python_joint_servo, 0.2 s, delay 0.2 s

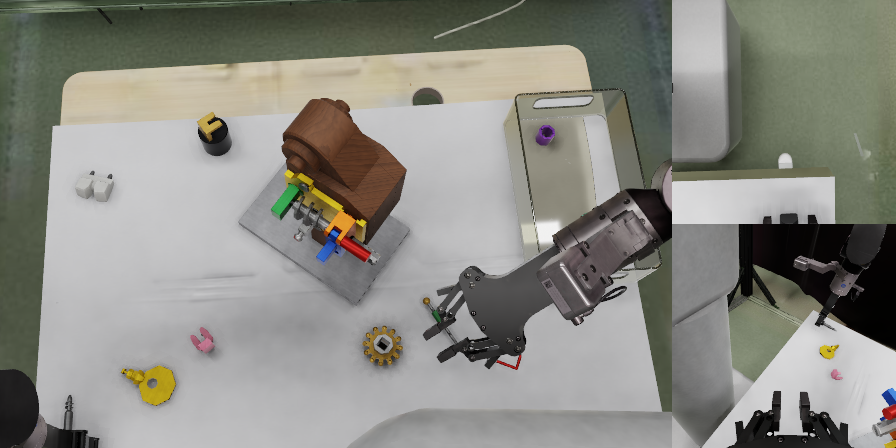R joints 88 56 -124 -105 47 -29 49, 227 -42 277, -42 80 -43, 84 52 16, 17. L joints 87 113 -13 -104 59 -14 -19, 146 402 15, -9 0 -100, -5 100 0, 34. Camera 112 64 964, 32 -1 -95, -3 -100 0
right.servo_j([1.528, 0.986, -2.158, -1.836, 0.817, -0.498, 0.853])
right.gripper.move(0.017)
left.servo_j([1.510, 1.975, -0.231, -1.814, 1.037, -0.238, -0.327])
left.gripper.move(0.034)

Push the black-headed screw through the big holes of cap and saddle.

left.servo_j([1.502, 1.969, -0.228, -1.817, 1.038, -0.239, -0.328])
left.gripper.move(0.000)
